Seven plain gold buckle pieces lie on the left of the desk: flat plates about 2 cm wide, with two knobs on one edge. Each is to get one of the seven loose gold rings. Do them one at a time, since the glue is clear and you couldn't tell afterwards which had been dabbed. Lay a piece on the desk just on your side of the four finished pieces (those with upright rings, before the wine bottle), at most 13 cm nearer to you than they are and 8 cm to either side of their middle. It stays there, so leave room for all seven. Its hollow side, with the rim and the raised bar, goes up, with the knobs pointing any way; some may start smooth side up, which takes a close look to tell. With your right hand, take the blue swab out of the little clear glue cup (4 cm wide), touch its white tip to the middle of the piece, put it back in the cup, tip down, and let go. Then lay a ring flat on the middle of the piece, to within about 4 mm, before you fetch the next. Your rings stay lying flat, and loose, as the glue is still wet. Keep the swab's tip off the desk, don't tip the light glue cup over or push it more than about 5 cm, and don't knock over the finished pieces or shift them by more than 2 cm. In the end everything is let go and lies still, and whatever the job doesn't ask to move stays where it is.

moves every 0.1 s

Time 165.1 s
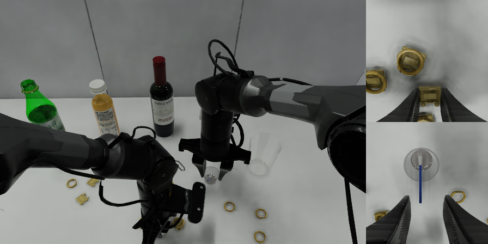C543 R518624339501600498596499473032 L490639314498600498484498401021

L502500500
L502500500
L502500500
L502500500
L502500500
L502500500
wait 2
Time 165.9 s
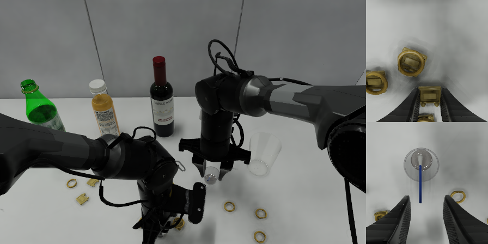C543 R518624339501600498596499473032 L490639315498600499484499401021

R500500500500500500494 L500499500500500500514
R500500500500500500494 L500499500499500500514
L500492500500500500509
L499486501
L499472501
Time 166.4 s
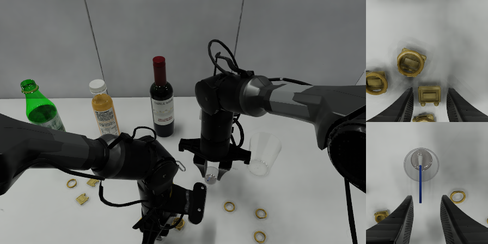C543 R518624339501600498596499473027 L490638314498600499483499402033

L500459501
L497451505502495498500
L493450508503490496500
L480459518502476496500
L469468529501462497500
